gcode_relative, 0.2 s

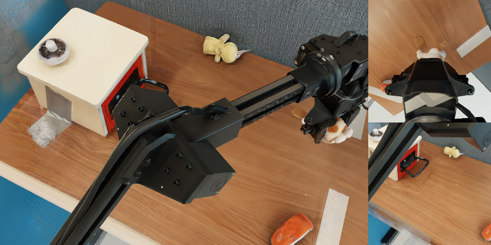R 420 -193 92, 3 -1 -100, 84 -54 3, 40. Camera 28 -180 629, 47 26 -84, 49 -87 0

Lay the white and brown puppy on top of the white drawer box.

G91 G1 X-4.1 Y30.0 Z8.1 A0.5 B0.3 C-4.6 S0.0
